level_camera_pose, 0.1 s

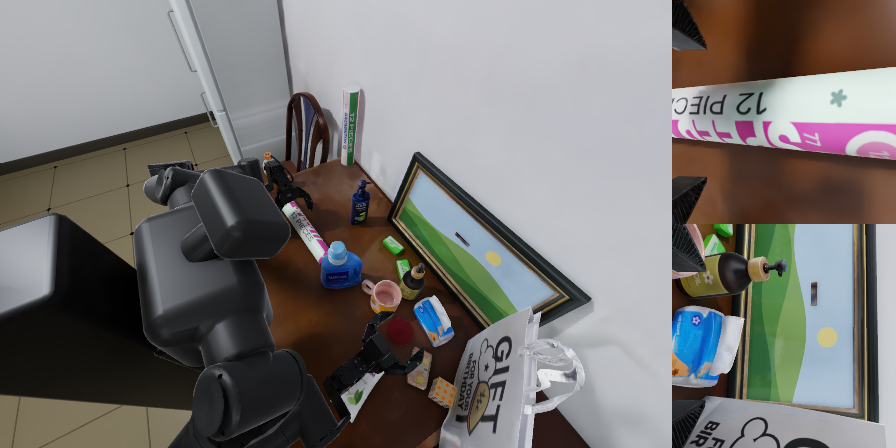R 212 759 205, 78 28 56, 58 1 -82, 108. L -146 872 675, 31 91 -27, 83 -12 54, 107. Camera 949, 0 80 60, 100 0 0
R553690301578528556558501418108 L463718419531591473583488554107

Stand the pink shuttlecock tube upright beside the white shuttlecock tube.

L466725417531591473583488554107
